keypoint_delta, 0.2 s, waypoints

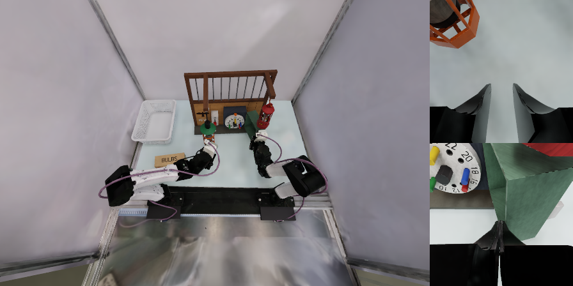R 215 833 523, -4 9 100, 100 -1 4, 0. L -48 839 391, 41 54 73, 84 8 -53, 30. Camera 961, -2 86 50, 100 2 0

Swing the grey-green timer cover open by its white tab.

R523489515494492500494492500 L584492512473453548471459524
